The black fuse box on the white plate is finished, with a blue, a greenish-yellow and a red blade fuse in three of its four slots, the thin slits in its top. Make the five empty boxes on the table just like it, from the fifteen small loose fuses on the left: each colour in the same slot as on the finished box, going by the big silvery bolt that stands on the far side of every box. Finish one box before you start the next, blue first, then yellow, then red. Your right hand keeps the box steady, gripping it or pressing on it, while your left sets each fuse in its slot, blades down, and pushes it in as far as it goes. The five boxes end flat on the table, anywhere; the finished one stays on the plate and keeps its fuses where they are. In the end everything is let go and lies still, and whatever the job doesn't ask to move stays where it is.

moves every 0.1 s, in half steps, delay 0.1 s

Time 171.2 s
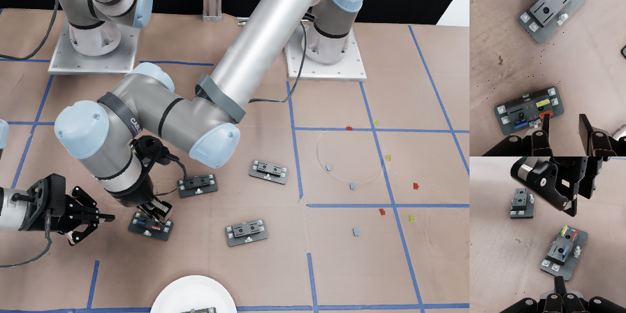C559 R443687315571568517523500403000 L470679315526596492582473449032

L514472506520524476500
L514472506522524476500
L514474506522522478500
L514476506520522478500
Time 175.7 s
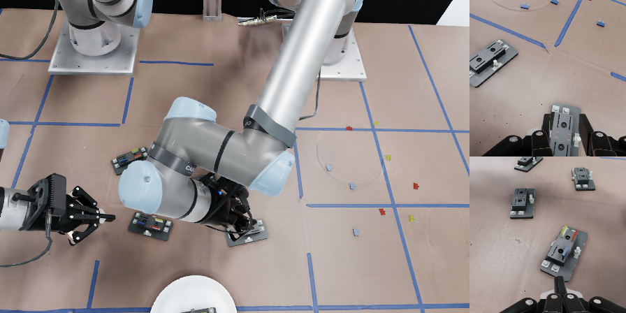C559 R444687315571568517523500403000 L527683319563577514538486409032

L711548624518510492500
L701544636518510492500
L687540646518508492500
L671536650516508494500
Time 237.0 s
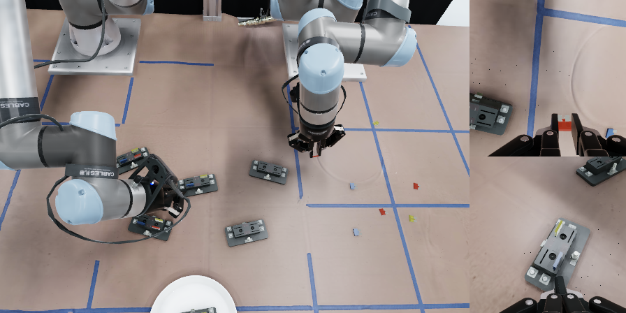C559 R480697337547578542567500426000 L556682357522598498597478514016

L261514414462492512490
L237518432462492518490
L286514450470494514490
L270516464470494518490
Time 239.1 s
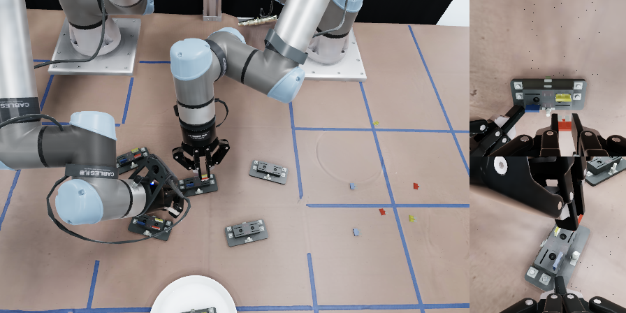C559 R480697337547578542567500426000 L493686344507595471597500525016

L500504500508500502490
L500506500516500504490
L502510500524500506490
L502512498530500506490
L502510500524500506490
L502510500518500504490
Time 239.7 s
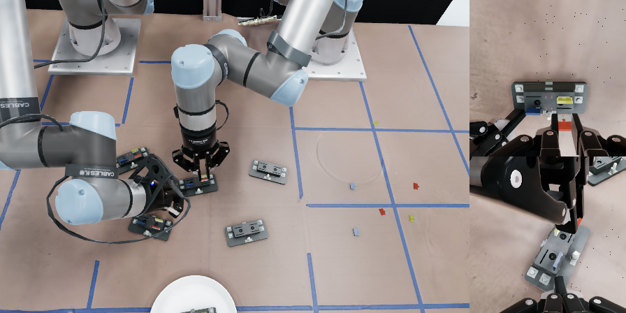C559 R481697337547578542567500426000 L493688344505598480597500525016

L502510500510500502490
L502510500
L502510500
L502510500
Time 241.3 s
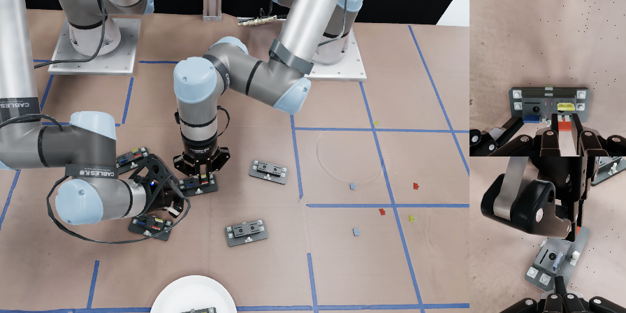C559 R481697337547578542567500426000 L493691344504599484597500525016

L502506502
L502506502
L502506502
L502506502
L502504502
hold
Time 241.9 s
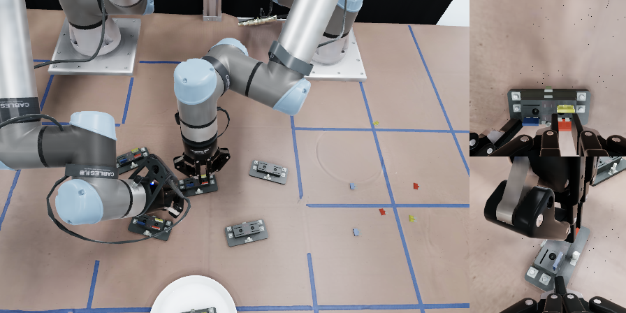C559 R481697337547578542567500426000 L493692344504599484597500525016

hold
hold
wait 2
L500498500500500500514
L500496498500500500508
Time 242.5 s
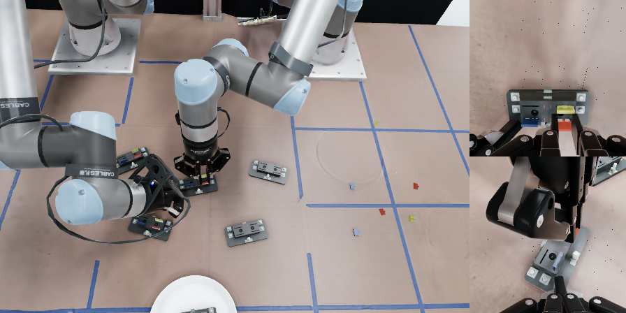C559 R481697337547578542567500426000 L493692344504599484597500525016

L500496498500500500508
L500496498500500500508
L500496498500500500508
L498496496
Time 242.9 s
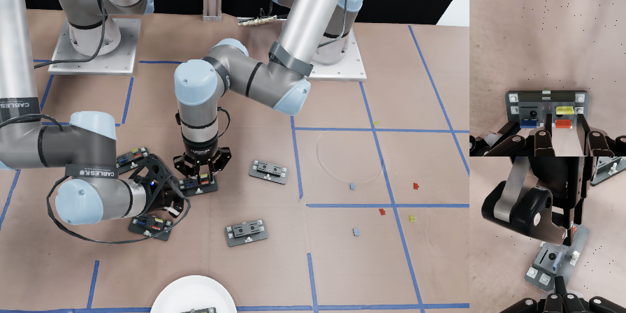C559 R481697337547578542567500426000 L493693345505599485597499525024

L498496496
L498496496
L498496496
L500496498
L500498498
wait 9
L500490500498500500500
L500478500
L500478498494500498495
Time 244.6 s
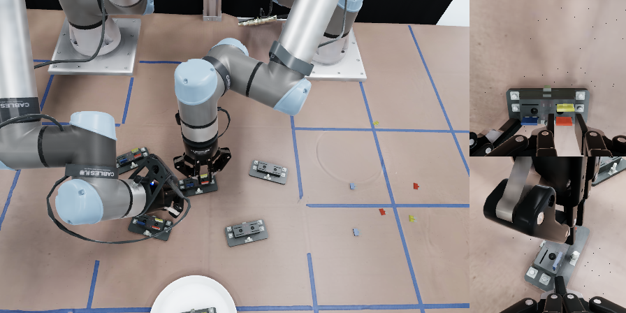C559 R481697337547578542567500426000 L493691344504599484597500525024

L502482496494500498495
L502492498494500498483
L500498496494500498483
L500502496494500498485
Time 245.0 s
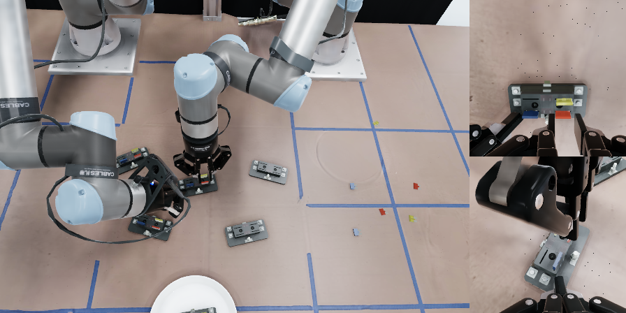C559 R481697337547578542567500426000 L493689344505598482597500525019

L500504498496500500488
L500506500498500500494
L500508500
L500508500
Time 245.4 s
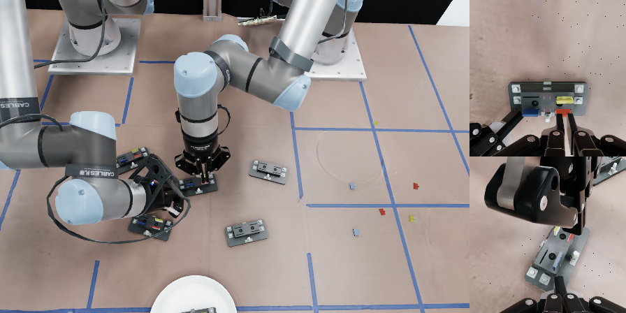C559 R481697337547578542567500426000 L493689343505598480597500525007

L500510500
L500512500
L500512500
L500512500
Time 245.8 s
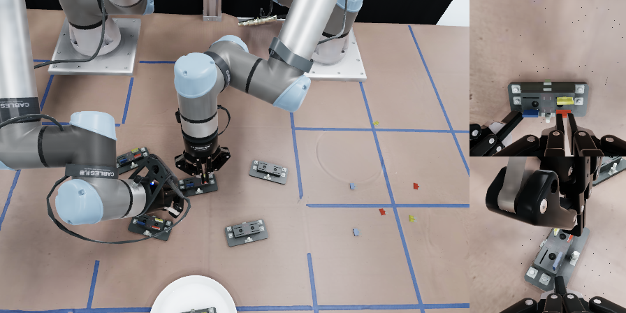C559 R481697337547578542567500426000 L493690343505598480597500525007

L500512500
L500512500
L500510502
L500508502
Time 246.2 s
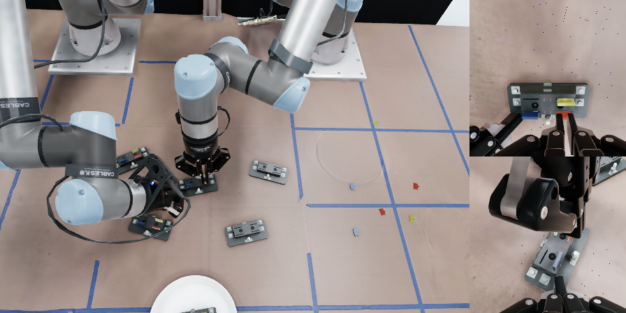C559 R481697337547578542567500426000 L493691343505598480597500525007

L500506502
L500506502
L500506500
L500506500
L500504500
hold
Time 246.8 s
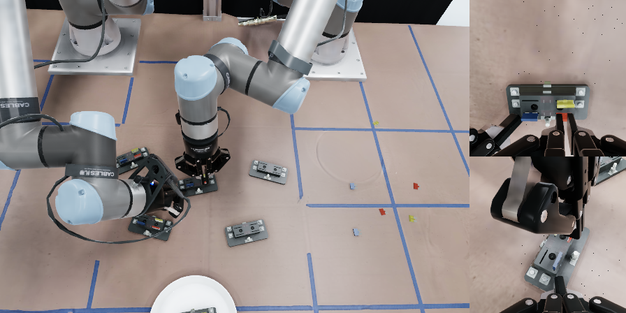C559 R481697337547578542567500426000 L493692343505598480597500525007

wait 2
L500490500500500500525
L500476500500500500525
L500468500500500500525
R500494500 L500462500500502500525
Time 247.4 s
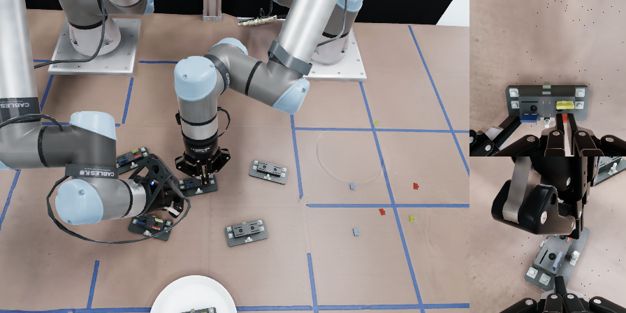C559 R481697337547578542567500426000 L493691343505598480597500525015

R500486500 L502460498500502500517
R490478502 L502466498
R482470504 L502472498
R474464504 L502478498
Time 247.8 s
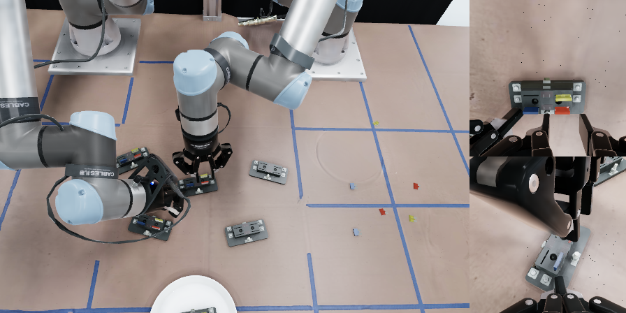C559 R480696337546578542567500426000 L494687343505598481597500524033

R466462504 L502482498
R464462504 L502484498500502500500
R462462504 L502486498
R462462504 L502486498
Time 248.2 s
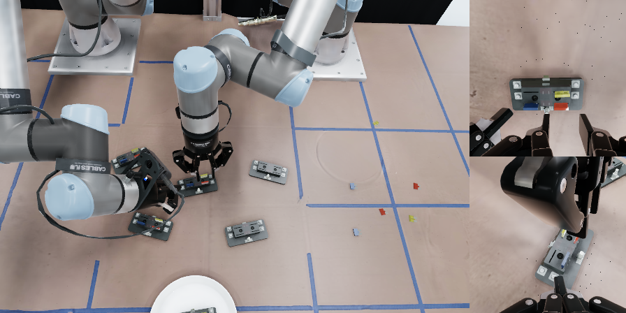C559 R477692338546578542567500426000 L494686343505598481597499524033

R462462506 L502486498
R470470504 L504480500502504498500
R478478502 L506474500502506496500
R486486500 L508470500502508494500
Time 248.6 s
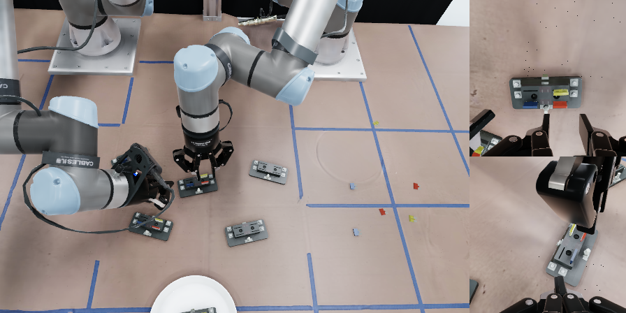C559 R473689339546578542567500426000 L494684343505598481597499523033

R492490500 L510466498502510494500
R496494500 L512464498502512494500
R498494500 L514462498502514492500
R498496500 L516462498502518492500
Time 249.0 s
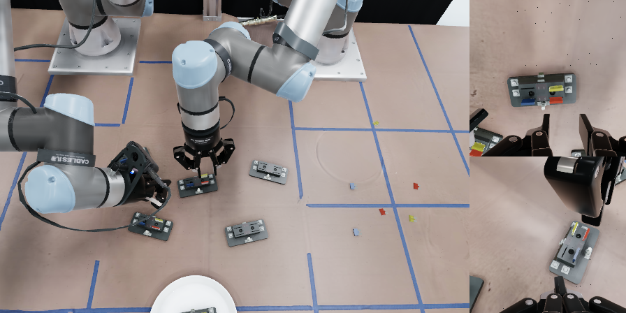C559 R472688339546578542567500426000 L495681343507598482598496518033

L516462500502520490500
L516462500504522490500
L518462500504524490500
L518462498504526490500
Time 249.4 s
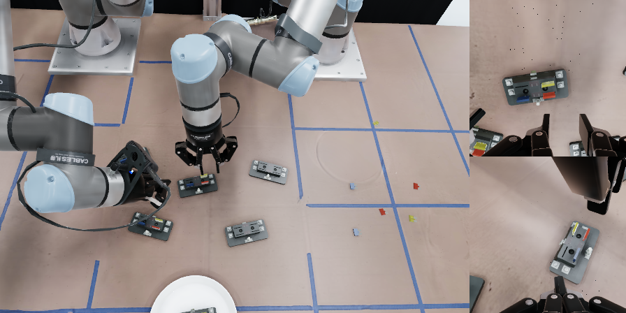C559 R472688339546578542567500426000 L497677344510598483599492510033

L518462498504526488500
L520462498504530488500
L520462500506530486500
L520462500506534486500
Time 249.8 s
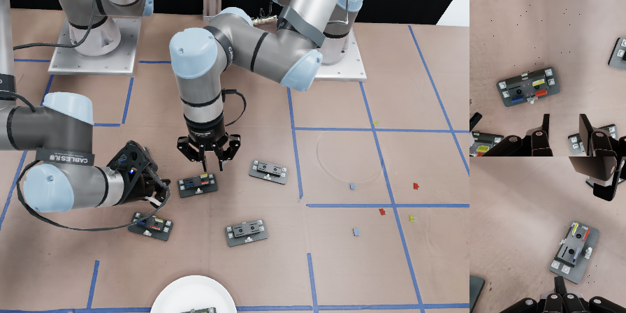C559 R472688339546578542567500426000 L499673344513598484599487498033

L520462500508536486500
L522462500508538486500
L522460500508540486500
L524460498510542484500
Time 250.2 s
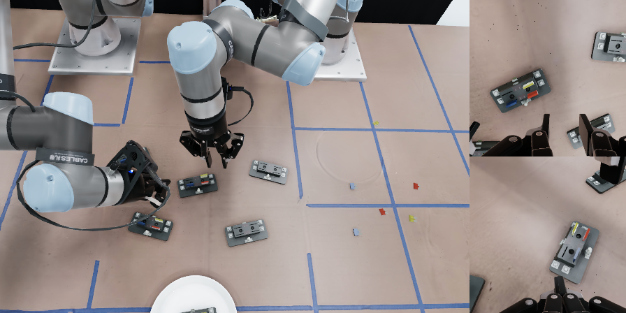C559 R472688339546578542567500426000 L502669344516598485597481483033

L524462498510542484500
L518468498508534488500
L518470500508532488500
L516472500508532490500
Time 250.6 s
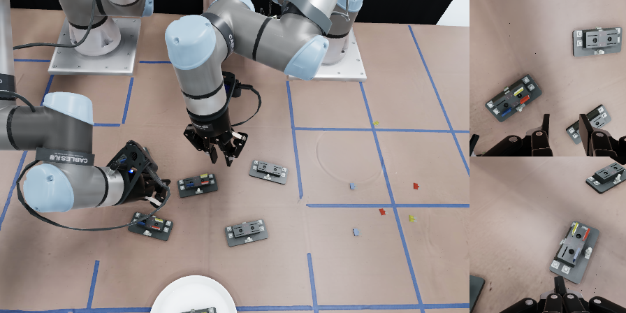C559 R472688339546578542567500426000 L504666344520597487591477466033

L516474500508530490500
L516474500508530490500
L514476500508530490500
L514476498508530492500
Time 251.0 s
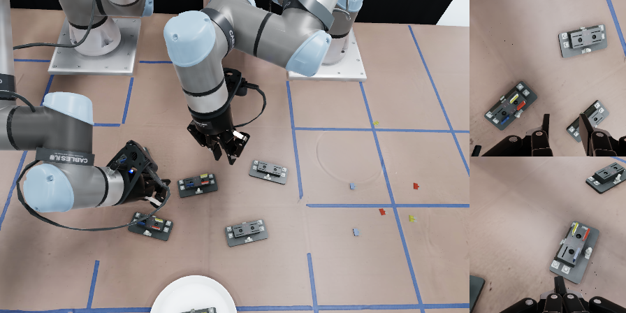C559 R472688339546578542567500426000 L506663344522597488585475454033

L514478498508528492500
L512480498508526494500
L512480500508524494500
L510482500506522494500
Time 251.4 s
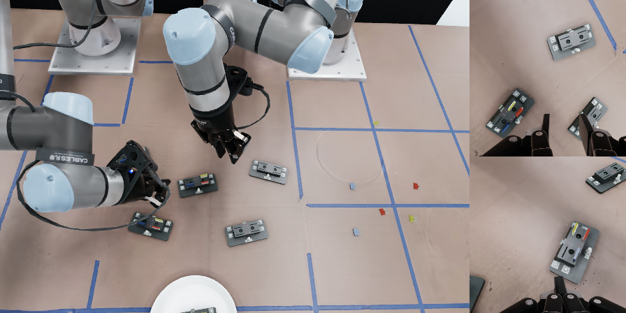C559 R472688339547578542567500426000 L508662344524596489579474444033

L510482500506520494500
L510484500506518494500
L508484500504516496500
L508486498504514496500
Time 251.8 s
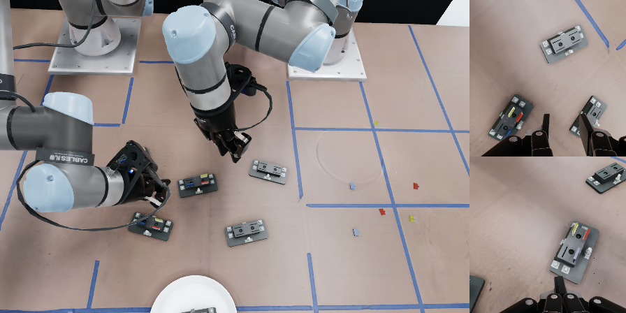C559 R472688339547578542567500426000 L509660344525596489573474437033

L506488498504514498500
L506488498504512498500
L506488500504512498500
L506488500504512496500
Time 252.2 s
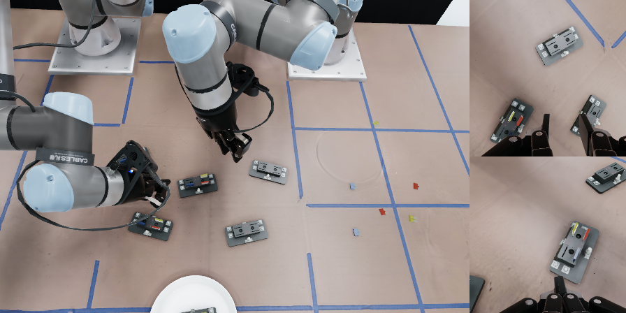C559 R472688339547578542567500426000 L509659344526596490569474432033

L506488500504512496500
L506488500504512496500
L506488500504512498500
L506488500504514498500
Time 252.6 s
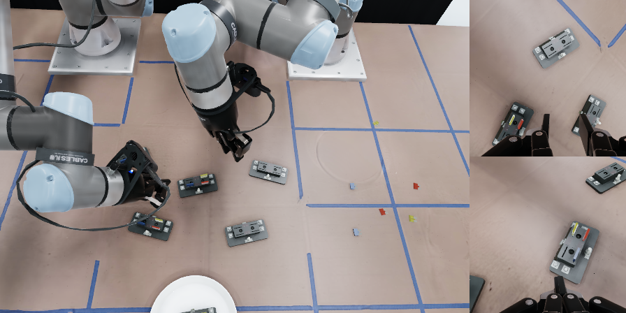C559 R472688339547578542567500426000 L510659344527596491565475429033

L506488498504514498500
L506488498502514498500
L504490498502510498500
L504490498500506498500
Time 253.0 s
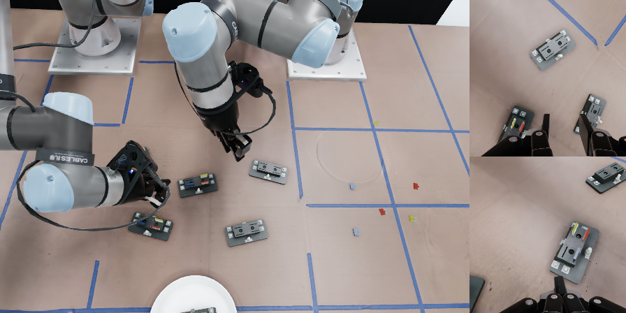C559 R472688339547578542567500426000 L511658344527596491561475425033

L502492500
L502492500
L500494500
L500494500
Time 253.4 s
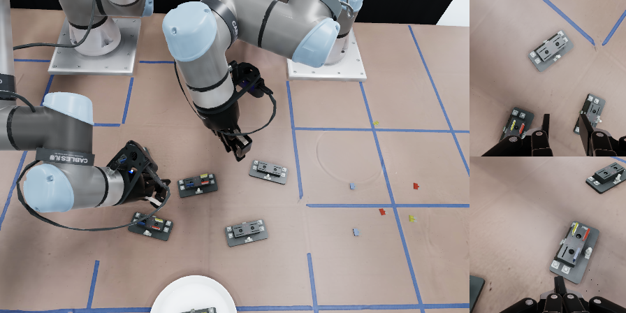C559 R472688339547578542567500426000 L511657344528596490560475424033

L500494500
L500494500
L500494500
L500494500
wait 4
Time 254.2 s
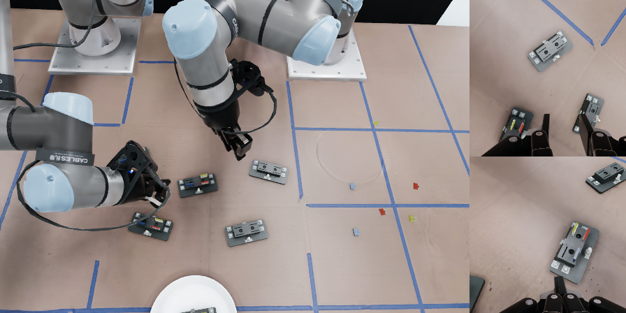C559 R472688339547578542567500426000 L511657344528596490560475424033

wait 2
L506506498500502498500
L520518490502506496500
L546536480502512490500
L578560469504520484500
L610582461506528476500
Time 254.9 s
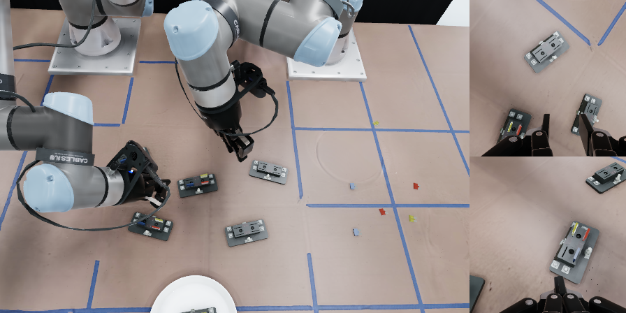C559 R472688339547578542567500426000 L514658342529595489557474422033

L642598457508536468500
L670610460512542462500
L692616468518546456500
L710618478522548452500
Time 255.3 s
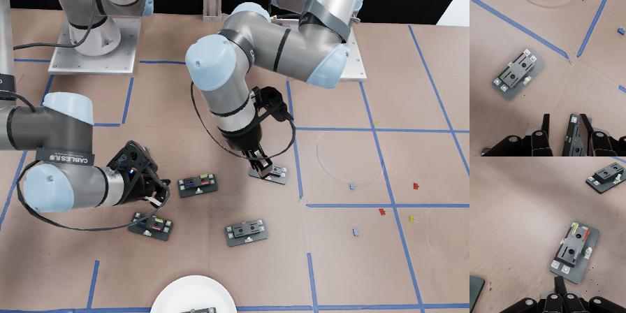C559 R472688339547578542567500426000 L531670337540591487540470413033

L720614494528548450500
L726608510532546450500
L722598526536544450500
L714586540540542450500
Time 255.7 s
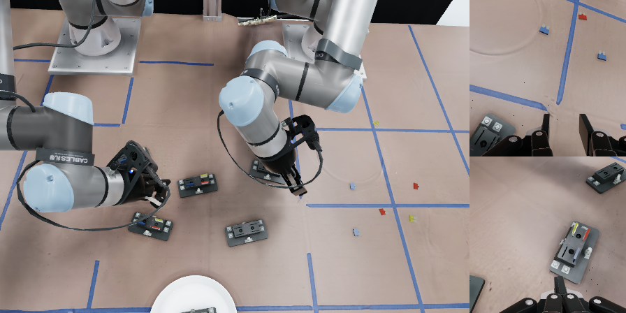C559 R472688339547578542567500426000 L557683336555582487516474405033

L698572552540538454500
L677560558540532458500
L651546559536526464500
L621536555532520470500
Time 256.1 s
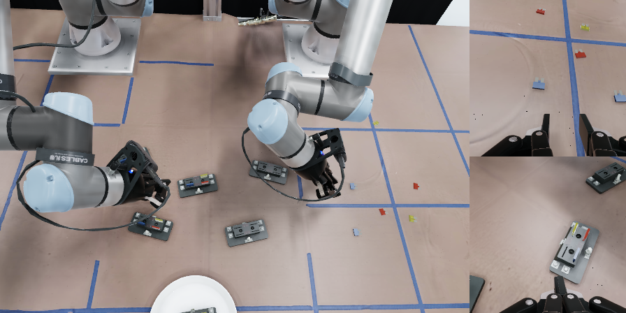C559 R472688339546578542567500426000 L580691341568573490497489401033

L588524543524514478500
L556516531516510486500
L532510518510506492500
L518508512506502496500
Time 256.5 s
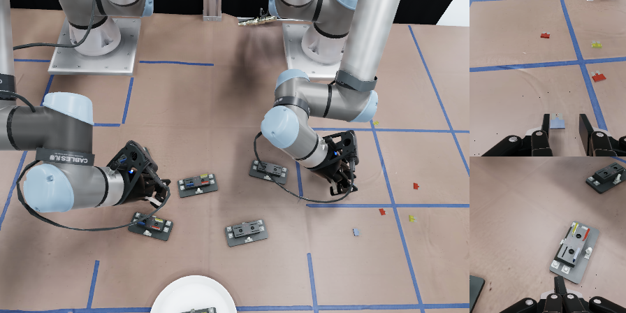C559 R472688339546578542567500426000 L590693346574567492491499400033

L510506508
L506506506
L504504504
L502504504
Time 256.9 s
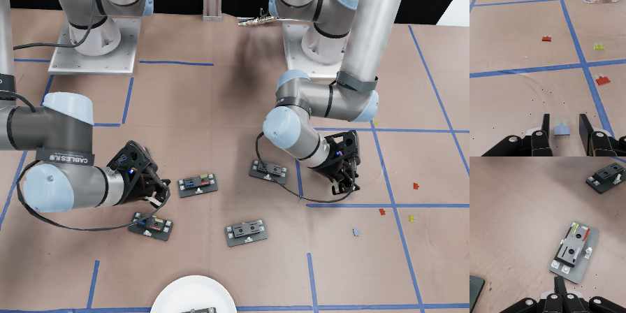C559 R472688339546578542567500426000 L591694347574567493491500400033

L502504504
L500504502
L500504502
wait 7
R500488500
R500476500
R500476500
R504470496
R506468494500500498500
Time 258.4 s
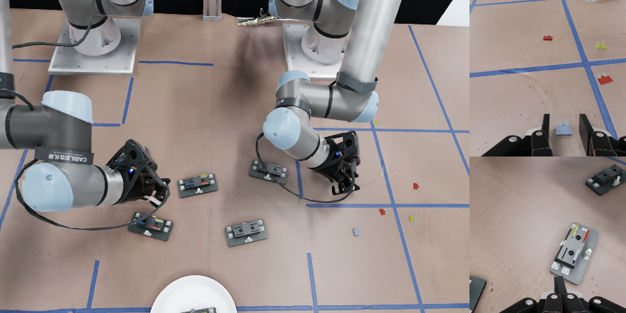C559 R472686339546578542567500426000 L591694347574567493491500400033

R512464490
R516462488502500496500
R514468490
R510476492
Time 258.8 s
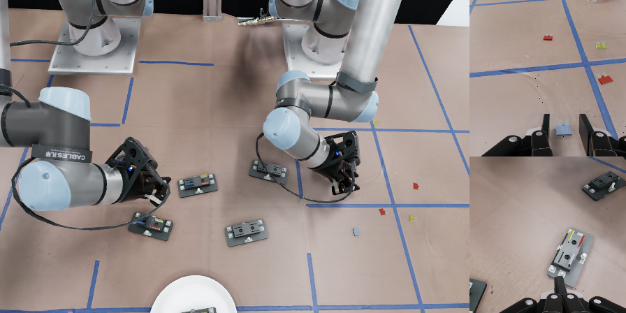C559 R473682337547577543567500426000 L591694347574567493491500400033

R506486496
R502492498
R502496500
hold
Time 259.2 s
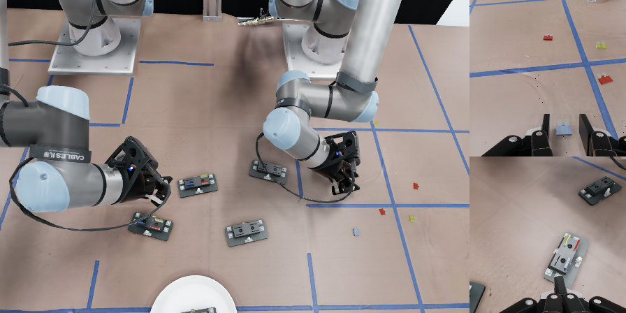C559 R474680337548577543567500426000 L591694347574567493491500400033

hold
R508498490
R528502464502500498500
R559508431504500496500
R595518397506500492500
R629530373508500490500
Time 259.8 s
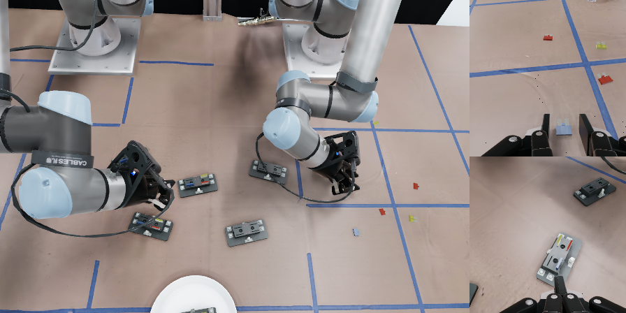C559 R478681332548576544567500426000 L591694347574567493491500400033

R655540363510500488500
R671550368512500488500
R671556384512500488500
R655556407510500490500
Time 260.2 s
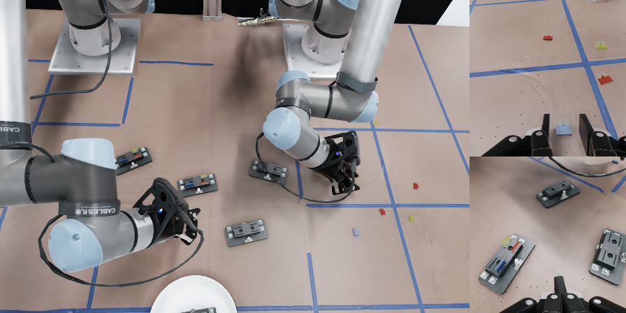C559 R496685315552572547567499426000 L591694347574567493491500400033

R623546435508500492500
R582534461506500496500
R550522478
R526512490
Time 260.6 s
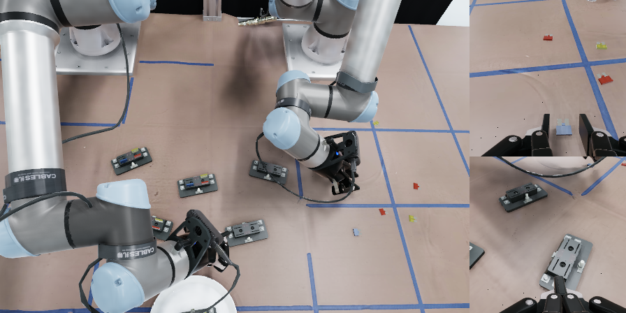C559 R510690308554569549567500426000 L591694347574567493491500400033

R512508496
R506504498
R502504500
hold
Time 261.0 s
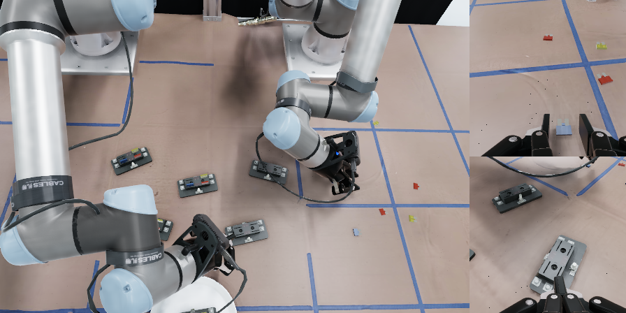C559 R511691307554568549567500426000 L591694347574567493491500400033

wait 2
R500508500 L500504500500498500494
R500512498 L500510500500496500494
R502516498 L500514500500494500494
R502514498 L500516500
